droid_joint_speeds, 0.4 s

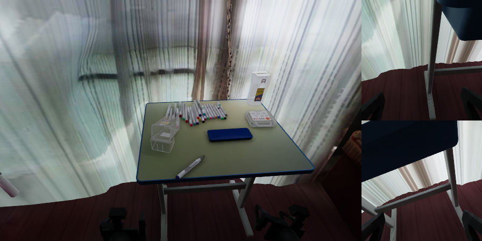R joints 30 8 -7 126 -14 -27 2, 451 -238 -85, 94 1 -34, -10 -95 -31, 90. L joints -31 3 2 -127 3 27 0, 445 243 -86, 93 1 -36, 1 -100 0, 89. Torso joints -520. Base. Camera 154 61 536, 80 0 -60, 0 -100 -1

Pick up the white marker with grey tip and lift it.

[0.00, 0.00, 0.00, 0.00, 0.00, 0.00, 0.00, 0.01, 0.00, 0.00, 0.00, 0.00, 0.00, 0.00, 0.00, 0.01, 0.000, -0.001, 0.050, -0.054]
